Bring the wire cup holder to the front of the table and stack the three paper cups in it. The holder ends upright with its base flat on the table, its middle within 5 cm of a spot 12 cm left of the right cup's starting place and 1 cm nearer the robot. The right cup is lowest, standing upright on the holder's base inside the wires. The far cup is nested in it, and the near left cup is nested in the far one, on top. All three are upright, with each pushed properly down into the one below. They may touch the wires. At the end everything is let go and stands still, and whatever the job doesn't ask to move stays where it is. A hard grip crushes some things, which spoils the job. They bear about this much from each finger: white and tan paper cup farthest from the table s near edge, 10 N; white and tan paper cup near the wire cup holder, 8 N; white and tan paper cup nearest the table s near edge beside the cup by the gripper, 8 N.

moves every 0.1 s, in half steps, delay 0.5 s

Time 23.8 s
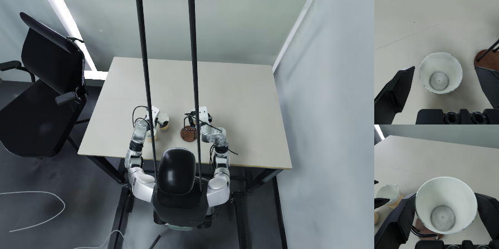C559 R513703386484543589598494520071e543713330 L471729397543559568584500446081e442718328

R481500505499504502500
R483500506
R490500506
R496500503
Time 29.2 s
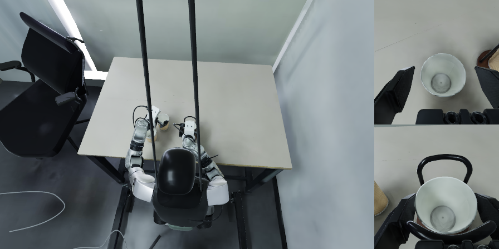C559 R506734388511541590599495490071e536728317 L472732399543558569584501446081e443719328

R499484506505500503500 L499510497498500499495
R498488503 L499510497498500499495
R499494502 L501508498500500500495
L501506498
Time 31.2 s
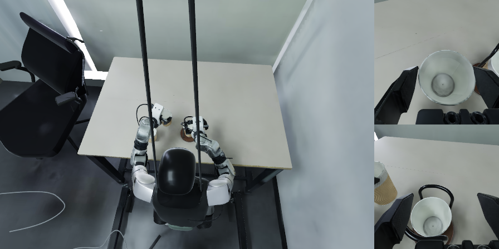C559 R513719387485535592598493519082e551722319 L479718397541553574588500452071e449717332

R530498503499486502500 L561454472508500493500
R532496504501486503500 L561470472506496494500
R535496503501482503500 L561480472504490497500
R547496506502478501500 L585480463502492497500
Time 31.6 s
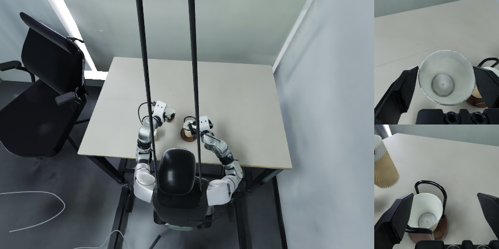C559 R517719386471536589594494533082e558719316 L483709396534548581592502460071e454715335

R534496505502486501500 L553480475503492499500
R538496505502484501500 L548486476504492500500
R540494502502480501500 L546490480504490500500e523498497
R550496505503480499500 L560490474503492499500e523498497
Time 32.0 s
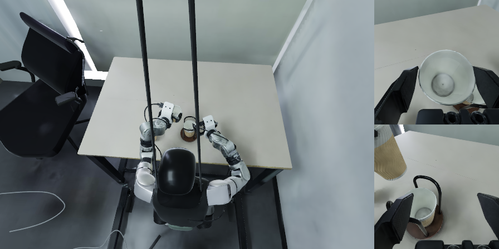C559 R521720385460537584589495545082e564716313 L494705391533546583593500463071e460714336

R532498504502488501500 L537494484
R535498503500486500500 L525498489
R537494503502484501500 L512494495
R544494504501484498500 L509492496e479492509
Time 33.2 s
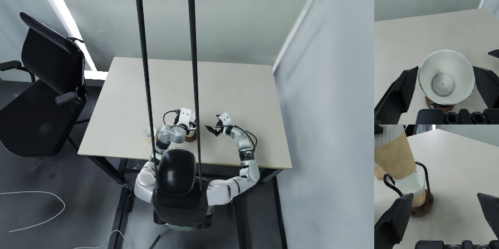C559 R534719385434535566569496572082e570707312 L508703385525545586596500472071e469714336

R516496504
R511494504
R510494503
R510494503
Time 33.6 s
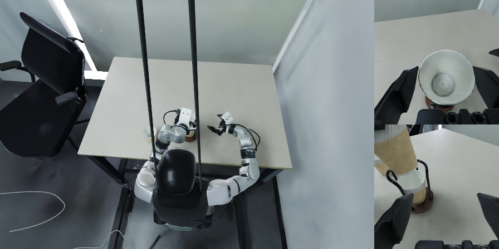C559 R536719385429536561564495577082e569706313 L507703385524544586596501473071e468713336

R508494502
R506494501
R504496500
R502498501
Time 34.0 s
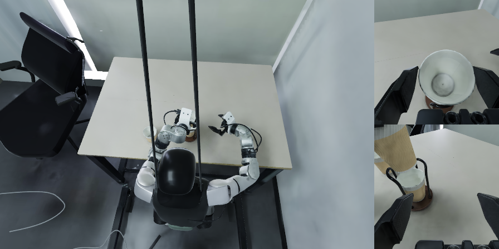C559 R537719385429536561564495577082e569706313 L508703385525544586596500472071e467713337

R502500501
hold
hold
hold
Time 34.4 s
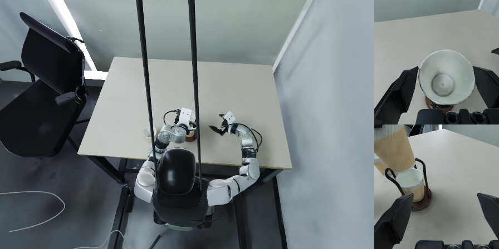C559 R538719385430535562564495576082e569706313 L508703385525544586596500472071e467713337

hold
L502514505495496502500
L501528510488490505500
L502548517480482507500
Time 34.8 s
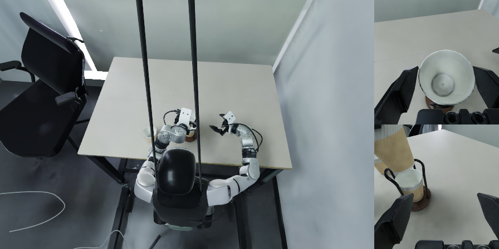C559 R538719385430535562565495576082e569706313 L508703385525544586596500472071e467713337

L503558520476478510500
L499568518480474507500
L497572514485472506500
L496550507492480502500
L498548503497488501500
L499548502500494500500
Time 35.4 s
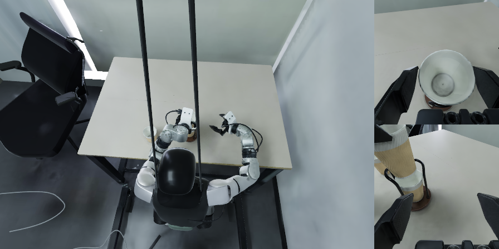C559 R538719385430535562565495576082e569706313 L509709387518553583598501479071e469714336

L498544499500494500500
L500534500
L500530500
L501532498
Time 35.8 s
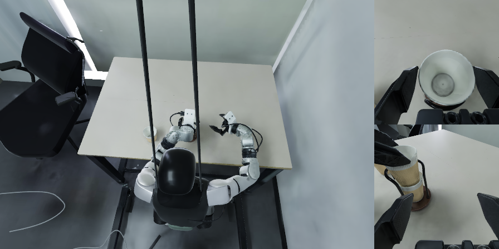C559 R538719385430535562565495576082e569706313 L508718389507558581600502491071e471716335

L498526499
L498520499e507514488
L498518499e510514487
L496520500
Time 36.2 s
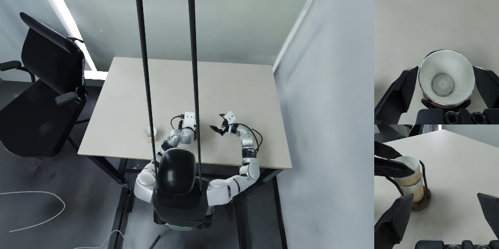C559 R538719385430535562565495576082e569706313 L509725389505558581600501493071e471719333

L496520500
L499520497
L499516497
L500514496
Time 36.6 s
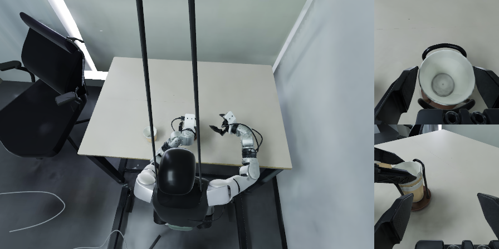C559 R538719385430535562565495576082e569706313 L509728389505558581600501493071e470721331

L500514496
L500514496
L500514496
L500514496
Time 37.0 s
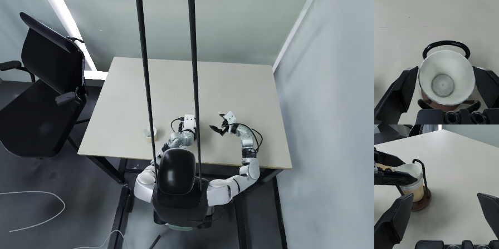C559 R538719385430535562565495576082e569706313 L508729389504557582600501494071e471722330

L500512496
L500512496
L500512496
L500510496
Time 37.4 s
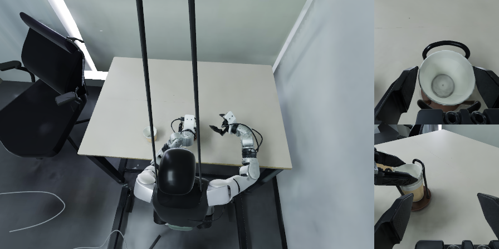C559 R538719385430535562565495576082e569706313 L508729389504557582600501494071e471722330

L499510497
L499508497
L499508497
L499506497
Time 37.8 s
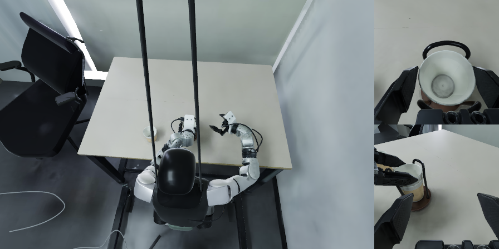C559 R538719385430535562565495576082e569706313 L508729389504557582600501494071e471723330

L499506497
L499506497
L499506497
L501506498
L501506498
L499504497
L499504497
L501504498
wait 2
L500502500497500501514
L498502499499500502510
L501492503502500497507
L502482505505500496500
L502484505
L500486504
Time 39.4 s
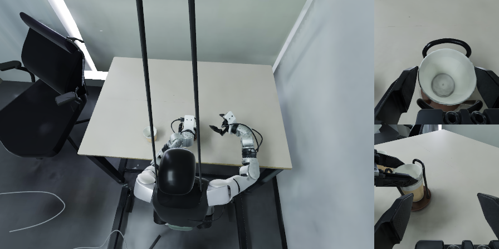C559 R538719385430535562565495576082e569706313 L508732388504559580600503493074e471723330

L500466504508504498500
L501446503511510497500
L477436496513518498500
L456436489513522498500
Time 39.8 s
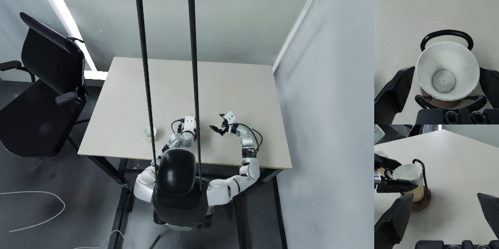C559 R538719385430535562565495576082e569706313 L508732388505560580600503492081e470723330

L433460485513520498500
L428490480506518497500
L425508478503514499500
L428510480504514497500
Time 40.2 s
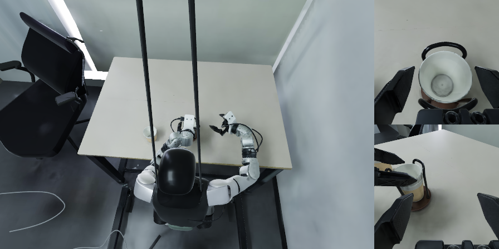C559 R538719385430535562565495576082e569706313 L508725388510555583599501488081e468722331

L427514479504514497500
L425514483504510497500
L424512485504510497500
L421512485505510498500
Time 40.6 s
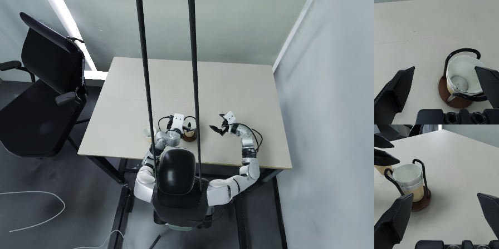C559 R538719385430535562565495576082e569706313 L494721386517550585598502479081e456723329

L417512488506508497500
L419508489507508495500
L423506491507506495500
L430502495508504498500
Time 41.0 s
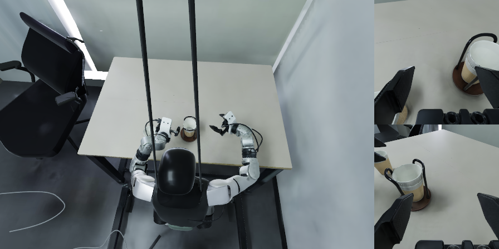C559 R538719385430535562565495576082e569706313 L482723382525549584596501470081e443725322

L440498496508502498500
L458496502
L461498501
L461502501502498501500
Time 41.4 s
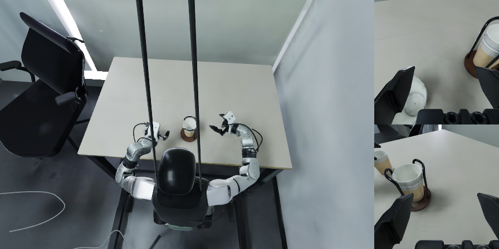C559 R538719385430535562565495576082e569706313 L469727379532547582593500464081e431724311

L457506499
L461504501502498501500
L466504499
L466504499
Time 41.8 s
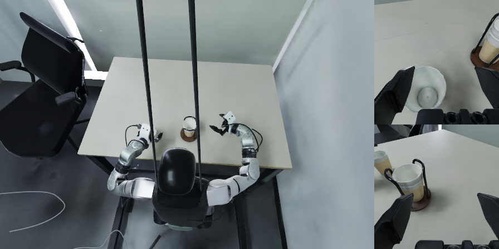C559 R538719385430535562565495576082e569706313 L463727378535544583592499461081e426722304

L466504499501498503500
L466504499
L469504501
L477502501
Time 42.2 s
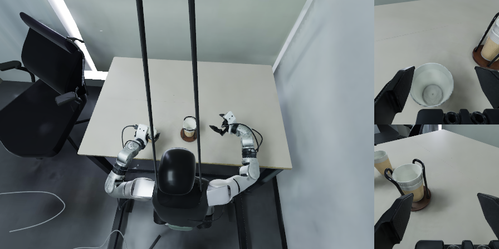C559 R538719385430535562565495576082e569706313 L459728377537543582591499460081e425721301

L478502502
L481504501
L481504501
L481504501
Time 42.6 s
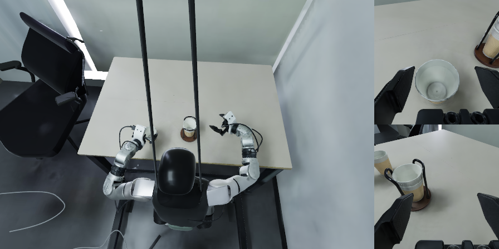C559 R538719385430535562565495576082e569706313 L457728377538543582591499458081e424720300

L486502501
L493500501
hold
hold
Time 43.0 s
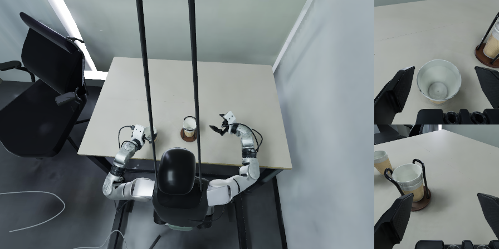C559 R538719385430535562565495576082e569706313 L456728377537543582591499459081e424720299

hold
hold
L503516506
L507534513
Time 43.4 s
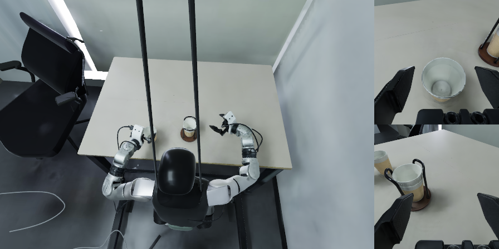C559 R538719385430535562565495576082e569706313 L455728377536543583592500460081e424720299

L511546518
L514544517
L512524511503502499495
L510510506503502499495
L510498503503502499495
L510498503501502498495
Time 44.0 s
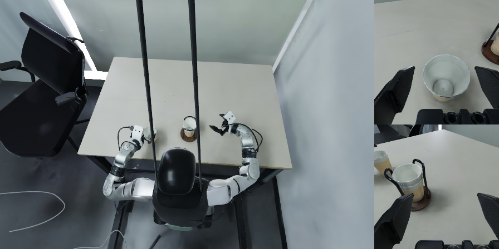C559 R538719385430535562565495576082e569706313 L454733379535544583592500461081e424721299

L508496502501502498495
L508496502501502498495
L506498501501502498495
L504498500
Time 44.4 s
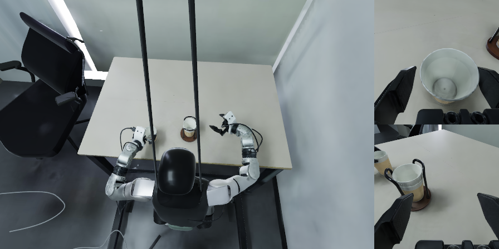C559 R538719385430535562565495576082e569706313 L455737380534544583592501461076e426723299

hold
L502498501500500500508
L506476501
L511454501
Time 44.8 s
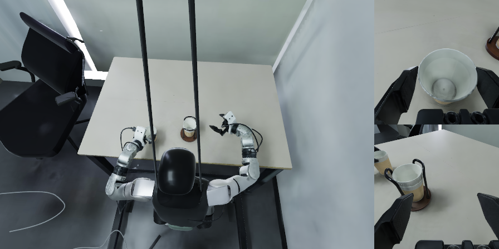C559 R538719385430535562565495576082e569706313 L455737380535543583592501461071e426723299

L536428502500498500500
L559414506500494500500
L579412503497492501500
L582422500493492501500
